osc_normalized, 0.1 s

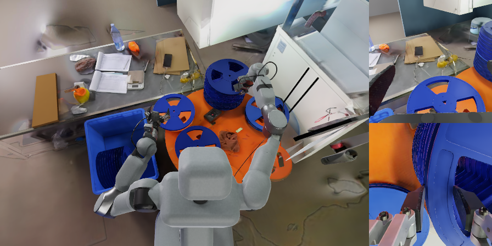R 744 -308 239, 27 9 -96, 91 31 29, 35. L 539 210 370, 95 -15 -26, -15 -99 0, 100. Camera -136 49 1463, 46 1 -89, 1 -100 -1

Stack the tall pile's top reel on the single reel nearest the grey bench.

[-0.002, 0.000, 0.038, 0.000, 0.000, 0.000, 1.00, 0.000, 0.000, 0.000, 0.000, 0.000, 0.000, -1.00]
